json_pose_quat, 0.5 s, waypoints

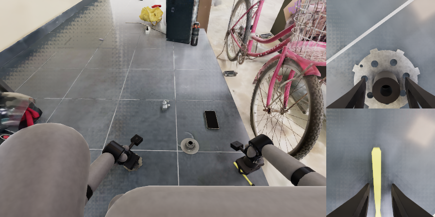R 388 -320 13, 1 -1 -100, 38 -92 1, 28. L 434 211 23, 28 -19 -94, -56 -83 0, 50. Base. Camera 63 60 769, 70 0 -72, 0 -100 0
{"right": {"position": [0.388, -0.320, 0.013], "rotation": [0.004, 0.981, 0.194, 0.002], "gripper": 0.028}, "left": {"position": [0.434, 0.211, 0.023], "rotation": [0.050, 0.941, -0.291, 0.164], "gripper": 0.050}, "base": [0.000, 0.000, 0.000]}

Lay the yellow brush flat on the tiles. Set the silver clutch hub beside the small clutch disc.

{"right": {"position": [0.389, -0.319, 0.012], "rotation": [0.000, 0.981, 0.194, 0.001]}, "left": {"position": [0.435, 0.211, 0.022], "rotation": [0.050, 0.941, -0.292, 0.164]}, "base": [0.000, 0.000, -0.002]}
